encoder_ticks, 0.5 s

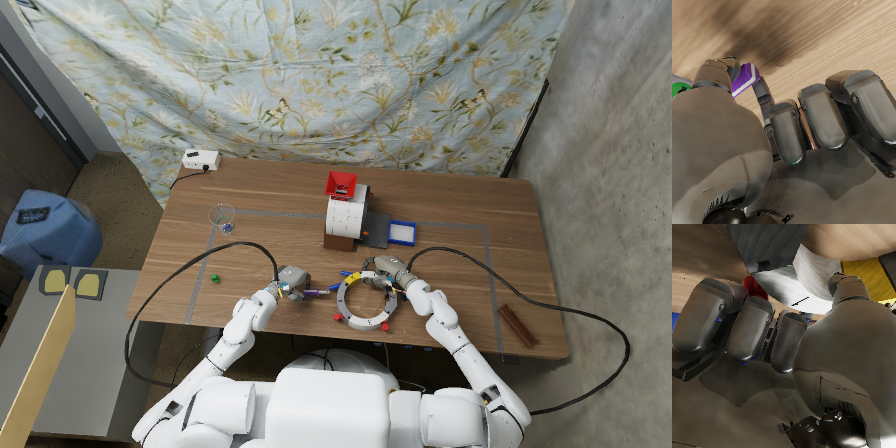R joints -55 -44 -27 -107 -26 -5 17, 513 -77 35, -2 50 -86, -100 -6 -1, 21, tips -34 -157 233, -32 -188 233, -9 -152 134, 12 -153 130, 32 -157 124. L joints 74 42 16 -129 51 13 -26, 432 119 48, 2 -19 -98, 100 -2 3, 15, tips -51 156 225, -51 181 226, -23 155 127, -2 156 126, 18 164 119. Camera -106 5 1329, 54 2 -84, 6 -100 1
1419,1551,1741,831,1749,1987,2238,21,-34,-157,233,-32,-188,233,-9,-152,134,12,-153,130,32,-157,124,2888,2524,2225,582,2629,2196,1756,15,-51,156,225,-51,181,226,-23,155,127,-2,156,126,18,164,119

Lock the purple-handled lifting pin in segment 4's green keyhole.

1419,1551,1741,831,1749,1987,2238,0,-34,-156,233,-32,-188,233,-9,-152,134,12,-153,130,32,-157,124,2893,2518,2255,586,2662,2210,1764,0,-51,156,225,-51,181,226,-23,155,128,-2,156,126,18,164,119
